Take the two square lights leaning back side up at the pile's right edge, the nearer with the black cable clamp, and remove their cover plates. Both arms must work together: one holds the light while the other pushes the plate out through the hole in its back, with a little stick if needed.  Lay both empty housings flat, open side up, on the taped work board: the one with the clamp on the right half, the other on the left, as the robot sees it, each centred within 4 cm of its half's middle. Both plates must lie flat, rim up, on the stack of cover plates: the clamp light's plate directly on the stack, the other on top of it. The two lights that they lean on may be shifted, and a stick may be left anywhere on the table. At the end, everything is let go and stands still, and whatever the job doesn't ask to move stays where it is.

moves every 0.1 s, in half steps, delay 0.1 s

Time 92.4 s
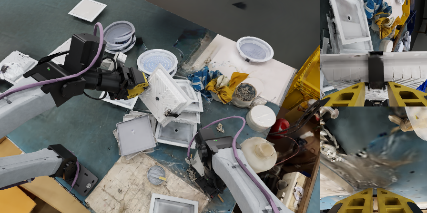C563 R543673264519593469581504559004 L487620332581553524550415519024

R502504527509502499516 L519364500555500436490
R501476528517502501512 L512362488556502435490
R498448524525502503500 L504360479556504435490
R483428529530508514516 L496358470558506434490
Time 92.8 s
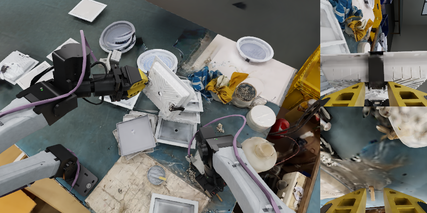C563 R544673266519594471581502558018 L487611329591526532526404504024

R468414540536516525516 L488358461558506434490
R452420548531522535509 L479362447560508433490
R440432551523526542500 L471364438560510433490
R434438550518526548500 L462368427560510433490
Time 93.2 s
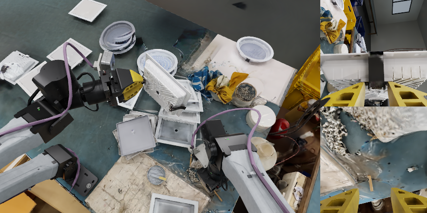C563 R540662274506599486586502551034 L485603323595499531502401489024

R432438546512526551500 L454370418561512435490
R448454530508518540500 L462386434552508447490
R448454534506518541500 L472400454542504461490
R445456541504518545500 L481414472533500470490
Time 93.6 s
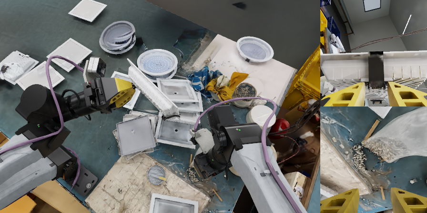C563 R534655280489599493589513543034 L481595315594477524483405475024

R454464535504514537500 L485434483526498477490
R455462549506514541500 L486442485524498481490
R454460551504514545500 L487446487522498482490
R459464551505512539500 L488452488519498486490
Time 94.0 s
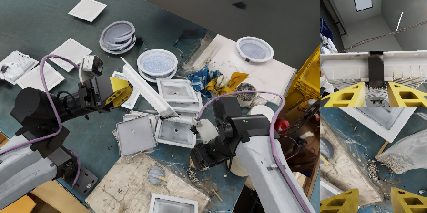C563 R529649288471596498589528536034 L480591313593471522478407470024

R464460560504512542500 L489460490518498487490
R463458562504510545500 L491468494513498490490
R468462559506508541500 L492474495509498492490
R473464563507510545500 L495484499506498494490
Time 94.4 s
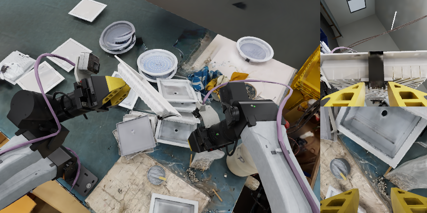C563 R526645297458591503586539532034 L479588312592466520474410465024

R474462565506510548500 L497490499
R475464560507508542500 L498494501
R476454557509506546500 L500498504
R473442552508506551500
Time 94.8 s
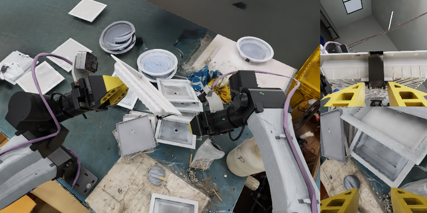C563 R526642308442581509580554527034 L479586312591463520472412463024

R469418552512506558500
R466404544513508563500
R461394521511504561500
R458386507512502558500
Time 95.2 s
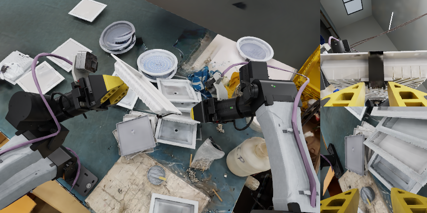C563 R524633315428568515569568526034 L479586312591463520472411463024

R460394503512498551500
R461384493515496547500
R466368486518496545500
R467360480520496544500
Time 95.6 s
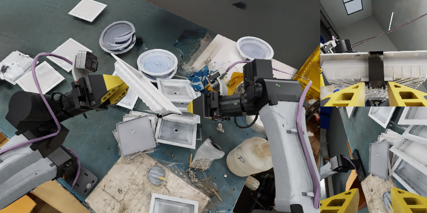C563 R519625315416552516554581522034 L479586312591463520472411463024

R474370481522496536500
R476380477522494531500
R479398478518494529500
R482412478517492527500
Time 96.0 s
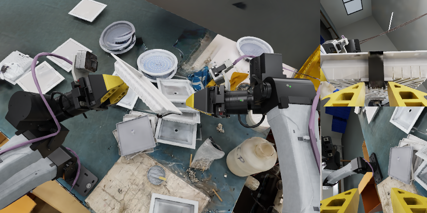C563 R516612313410539518542587525034 L479586312591463520472411463024

R484416477516492526500
R485420479518492522500
R487422480517494520500
R489424478518494517500
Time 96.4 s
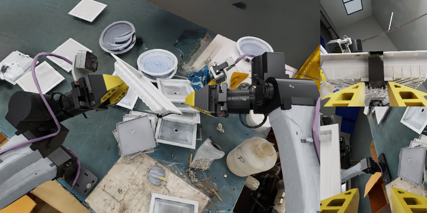C563 R515608312407533517537590525034 L479586312591463520472411463024

R489424478519494516500
R489428478518494517500
R490430480518494517500
R491438482518494515500
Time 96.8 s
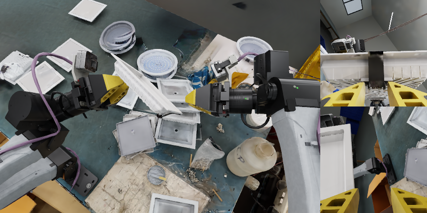C563 R514605311406530517533591525034 L479586312591463520472411463024

R491444485517494513500
R493448485518496510500
R493450485518496510500
R493450485518496510500
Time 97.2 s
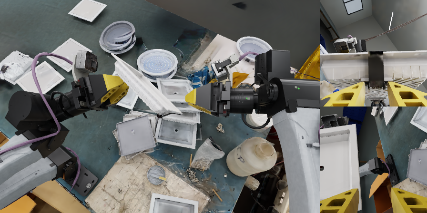C563 R514603311405528516531591525034 L479586312591463520472411463024

R492448486518494510500
R493454488517496508500
R495470491510496505500
R498486497507498503500
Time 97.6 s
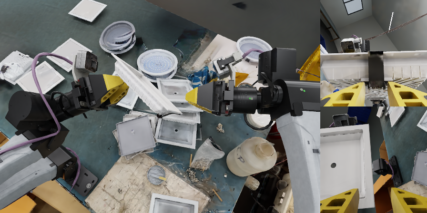C563 R514598309404524517528591531034 L479586312591463520472411463024

hold
R499506503
R499506503
R499506503
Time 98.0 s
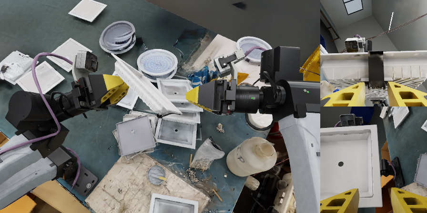C563 R513596309404522517526590534034 L479586312591463520472411463024

R499506503
R499506503
R501506502
R501506502
R501506502
R499506503
R499506503
R501506502
R501506502
R501506502
R501506502
R501506502
R493508500500502500500
R484510500503502501500
R478508499505504501500
R473484498514504501500
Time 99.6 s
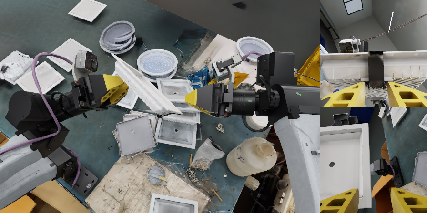C563 R513603309404522517526592529034 L479586312591463520472411463024

R464470494519504500500
R465464496519502500500
R467472499514502501500
R473478502512502500500
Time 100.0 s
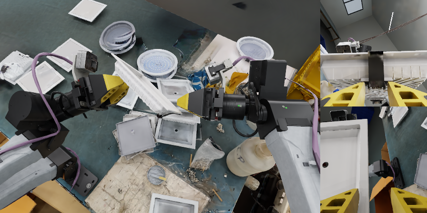C563 R508602308404520518525591534034 L479586312591463520472411463024

R482484502506504499500
R485482498506504499500
R484478496508504498500
R479480492508502498500
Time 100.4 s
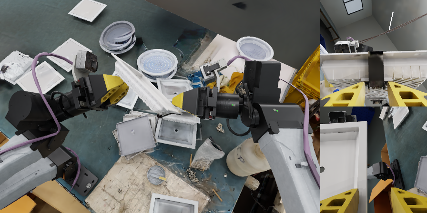C563 R506603309404520519526591533034 L479586312591464520473411463024

R474480492506502499500
R478482490
R479482489
R482482490
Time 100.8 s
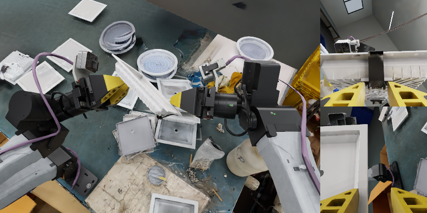C563 R505603310404520520526590534034 L479586312591464519473411463024

R483482487
R484482486
R484482486
R485482488
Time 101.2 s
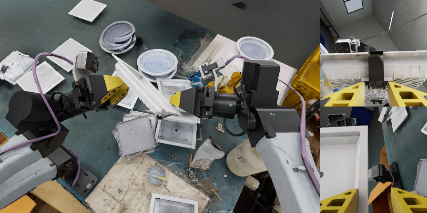C563 R504603310404521521527590534034 L479586312591464519473411464024

R488486488
R502492499
R509498504
R509500504
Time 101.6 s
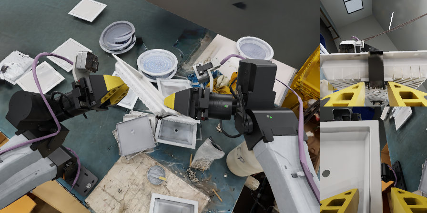C563 R501601308404520519526590536034 L479586312591464520472411464024

R509500504
R507502503
R504500502
R504500502
R504500502
R504500502
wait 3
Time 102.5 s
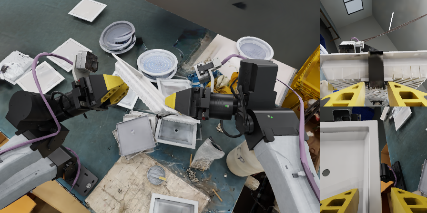C563 R502601308404520519526590536034 L479586312591464520473411463024

hold
R500500500502498499465
R500500500502498499465
R500500500500500500486
R500500500500498500489
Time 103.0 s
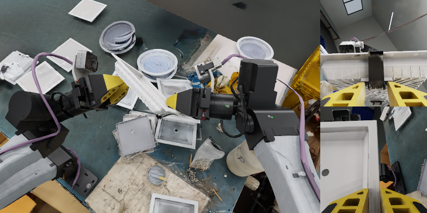C563 R502601308404521520527589536012 L479586312591463520472411463024

R500500500500498500489
R500500500500498500489
hold
R498504501
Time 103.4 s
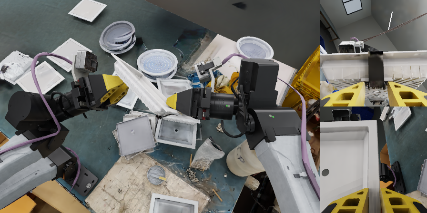C563 R502600308404521520527589536012 L479585312591463520472412462024

R499504503 L500504500
R499504503 L500504500
R499504503 L500504500
R498504501 L502504499
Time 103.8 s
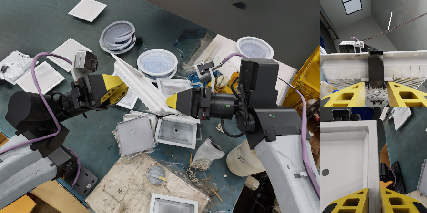C563 R502600308404521520527589537012 L479585312591463520472412462024

R498504501 L502504499
R498504501 L502504499
L502504499
hold
hold
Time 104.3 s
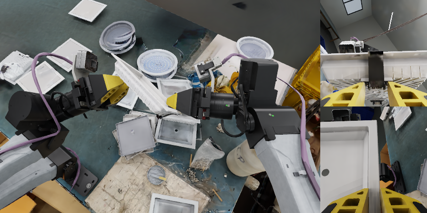C563 R502600308404521519527589536012 L479586312591463520472411463024

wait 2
L499502498500500500520
L499500498500500500520
L499500498500500500518
hold
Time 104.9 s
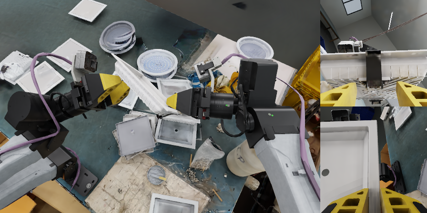C563 R502601308404521519526589536012 L479585312591463520472412462042

L501504502
L501504502
L479512496
L457520491
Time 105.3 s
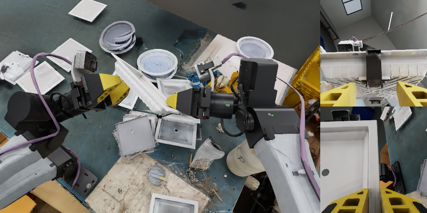C563 R502600308404520519526589537012 L479585312591463520472412462043

L443528495498498501500
L445540498493498504500
R499510503509500495490 L452538513491492505500
R500520507517498490490 L451530520495486503500
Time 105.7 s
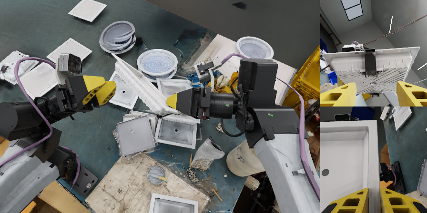C563 R502601308404521519526589536012 L469587313589462525475412459043

R486544499526494482490 L470520512496492500500
R473568493534490475490 L487516501
R470566490528492476490 L499512494
R463574482528490473490 L501510495
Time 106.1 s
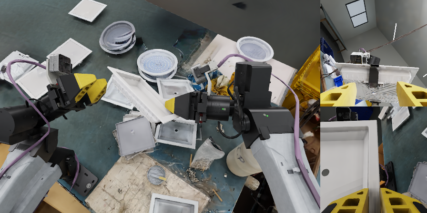C563 R500605308404524518529583547012 L464589315588464531478411459043

R464576480534490472490 L501512497
R473562483532492476490 L500514500
R473558479537490473490 L498510501
R471546476546488472490 L500506500
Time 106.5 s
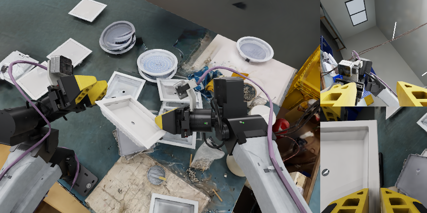C563 R494620303407533514535574558012 L465590315588464530477411461043

R478532479542490477490
R477532470544486476490
R477528470548484475490
R483514475543486478490
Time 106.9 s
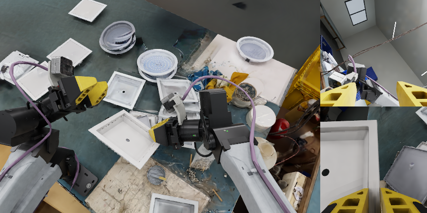C563 R490631299409541512537561570012 L465590315588464530477411460043

R481522469545484477490
R482530467546480476490
R487522471539484479490
R485526467540482478490
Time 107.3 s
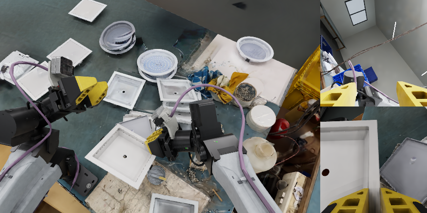C563 R487639293413548509534547581012 L465590315588464530477411460043

R487530463544480476490
R491520470537484480490
R491526466539480479490
R491530466543476478490
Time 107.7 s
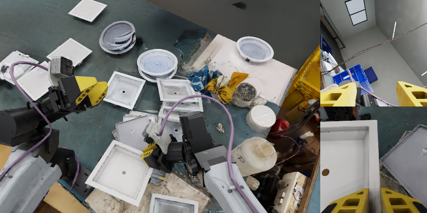C563 R485645287416554507530535589012 L465590315588464530477411460043

R496522470535480481490
R489528467537478480490
R487534468539476479490
R489528471533480482490
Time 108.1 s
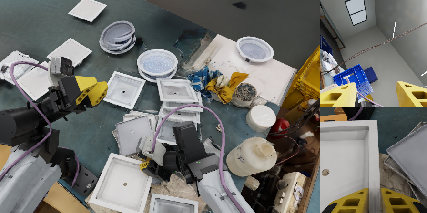C563 R483653281420559505522521595012 L465590315588464530477411460043

R477526486527484486490
R468518505523492491490
R463520513519494493490
R467530511512496493490
